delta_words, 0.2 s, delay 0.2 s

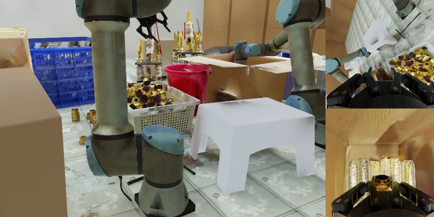R 499 450 1607, 7 99 -11, -85 0 -53, 46. L 1 69 1187, 67 74 -6, -74 67 7, 64. Camera 541, 0 32 95, 100 0 0

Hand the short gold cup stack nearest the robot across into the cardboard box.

R down 2 near 2 tipaway 0 open 40 L right 0 close 1
